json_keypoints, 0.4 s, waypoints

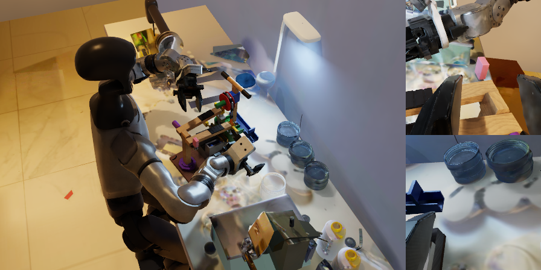R 340 -133 126, 87 32 -37, 25 -94 -23, 80. L 205 16 218, -16 -98 -14, -96 12 25, 37. Camera -43 -771 1028, 22 63 -75, 94 -33 0
{"right": {"points": [235.5, -171.6, 170.4, 327.4, -85.8, 137.2, 352.5, -179.9, 114.2]}, "left": {"points": [223.7, 133.8, 234.1, 176.9, 20.0, 224.9, 232.1, 12.9, 210.8]}}

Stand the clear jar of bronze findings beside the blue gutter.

{"right": {"points": [231.1, -162.5, 148.2, 345.8, -133.6, 93.7, 323.2, -232.3, 88.2]}, "left": {"points": [223.7, 133.7, 234.1, 176.7, 20.0, 224.9, 232.2, 12.8, 210.7]}}
